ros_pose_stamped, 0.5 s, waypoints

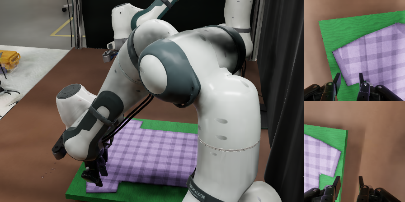R 401 -306 177, -14 20 -97, 15 -96 -22, 36. L 375 201 122, -13 -20 -97, -12 -97 21, 37. Camera 37 1113 923, 17 -86 -48, -98 -19 0
right_pose: {position: {x: 0.4009, y: -0.3063, z: 0.1774}, orientation: {x: -0.989, y: -0.081, z: 0.061, w: 0.106}}
right_gripper: {position: 0.0362}
left_pose: {position: {x: 0.3750, y: 0.2013, z: 0.1222}, orientation: {x: 0.991, y: -0.065, z: -0.060, w: 0.104}}
left_gripper: {position: 0.0366}

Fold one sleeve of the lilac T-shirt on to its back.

right_pose: {position: {x: 0.3746, y: -0.3472, z: 0.1829}, orientation: {x: -0.995, y: 0.099, z: 0.002, w: 0.001}}
right_gripper: {position: 0.0357}
left_pose: {position: {x: 0.3629, y: 0.2056, z: 0.0926}, orientation: {x: 0.993, y: 0.117, z: -0.002, w: 0.003}}
left_gripper: {position: 0.0359}
